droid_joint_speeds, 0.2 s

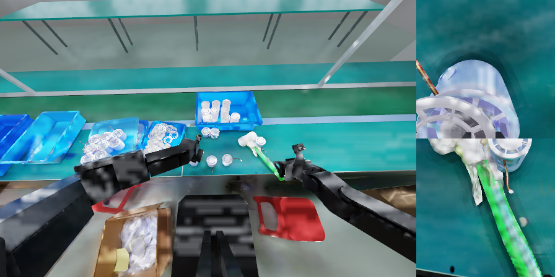R joints 19 55 31 -119 -45 -32 27, 380 -298 183, 63 12 -77, 17 -98 -1, 57. L joints 31 -24 -78 87 52 42 -67, 444 106 70, 2 0 -100, -34 -94 0, 13. Torso joints 0. Base. Camera 215 24 692, 50 1 -87, -1 -100 -1

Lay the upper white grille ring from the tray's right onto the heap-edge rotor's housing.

[0.00, 0.00, 0.00, 0.00, 0.00, 0.00, 0.00, 0.42, 0.01, 0.06, -0.02, 0.00, 0.00, 0.00, 0.00, 0.91, 0.000, 0.000, 0.000, 0.00]
